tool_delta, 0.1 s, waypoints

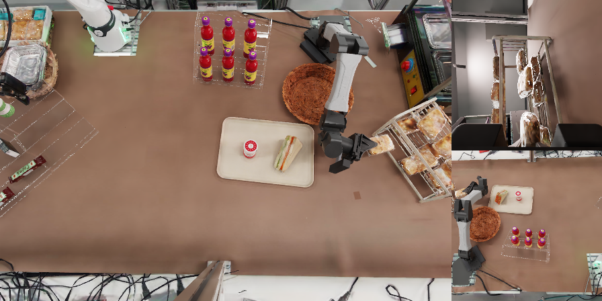R 523 933 347, 94 17 -31, -17 99 3, 14. Camera 1049, -1 94 33, 100 1 0

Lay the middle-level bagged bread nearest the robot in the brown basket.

R486488477493499498497
